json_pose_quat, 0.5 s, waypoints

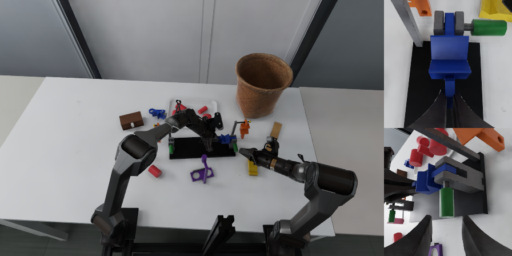R 320 -185 91, 55 71 -45, 11 -59 -80, 31. L 383 -64 80, 9 -59 -80, -99 -14 -1, 8. Camera -141 24 937, 56 2 -83, 6 -100 2
{"right": {"position": [0.320, -0.185, 0.091], "rotation": [0.446, -0.846, 0.084, -0.278], "gripper": 0.031}, "left": {"position": [0.383, -0.064, 0.080], "rotation": [0.205, 0.715, -0.624, 0.239], "gripper": 0.008}}

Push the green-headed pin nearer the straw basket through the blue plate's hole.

{"right": {"position": [0.340, -0.157, 0.074], "rotation": [0.447, -0.841, 0.080, -0.293], "gripper": 0.032}, "left": {"gripper": 0.000}}
